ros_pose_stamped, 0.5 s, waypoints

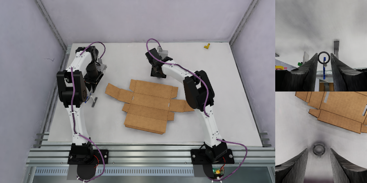R 482 -73 21, 57 -13 -81, -21 -98 1, 39. L 368 321 50, -14 6 -99, -36 -93 -1, 23. Camera -167 21 946, 50 4 -87, 0 -100 -4
right_pose: {position: {x: 0.4822, y: -0.0731, z: 0.0213}, orientation: {x: 0.947, y: -0.099, z: 0.303, w: 0.035}}
right_gripper: {position: 0.0394}
left_pose: {position: {x: 0.3682, y: 0.3209, z: 0.0497}, orientation: {x: -0.980, y: 0.183, z: 0.074, w: 0.018}}
left_gripper: {position: 0.0229}

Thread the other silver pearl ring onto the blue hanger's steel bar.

right_pose: {position: {x: 0.4816, y: -0.0723, z: 0.0207}, orientation: {x: 0.947, y: -0.100, z: 0.303, w: 0.033}}
right_gripper: {position: 0.0402}
left_pose: {position: {x: 0.3521, y: 0.3258, z: 0.0440}, orientation: {x: -0.976, y: 0.201, z: 0.078, w: 0.016}}
left_gripper: {position: 0.0000}
